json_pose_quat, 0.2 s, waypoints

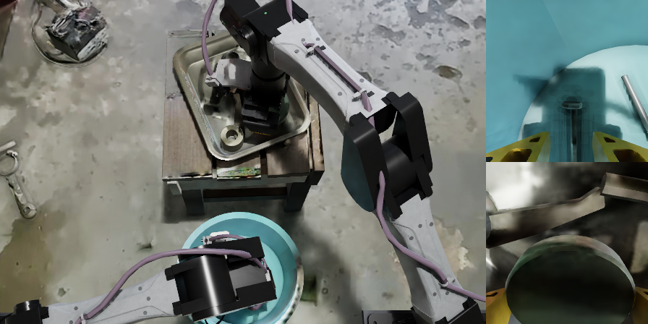R 405 -52 375, -2 -2 -100, 98 -20 -2, 80. L 147 53 43, 42 14 -90, 13 -99 -10, 27. Camera 16 -4 1201, 32 0 -95, -1 -100 0
{"right": {"position": [0.405, -0.052, 0.375], "rotation": [0.000, -0.776, -0.630, 0.014], "gripper": 0.080}, "left": {"position": [0.147, 0.053, 0.043], "rotation": [0.062, -0.972, -0.055, -0.220], "gripper": 0.027}}

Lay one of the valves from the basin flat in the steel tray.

{"right": {"position": [0.405, -0.053, 0.375], "rotation": [0.000, -0.778, -0.628, 0.012], "gripper": 0.039}, "left": {"position": [0.147, 0.054, 0.040], "rotation": [0.063, -0.972, -0.054, -0.220]}}
